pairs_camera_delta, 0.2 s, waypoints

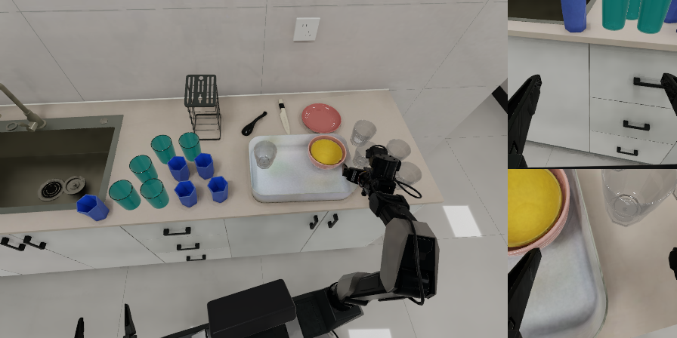R 364 -2 892, 12 -38 92, 98 16 -7, 105. L -385 379 675, -29 -81 51, 96 -24 17, 106. Camera 869, 2 -52 -85

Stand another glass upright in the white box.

R: position x=+39 y=+8 z=-4 rotation rx=+0.0 ry=+2.9 rz=+4.7 grip=+1
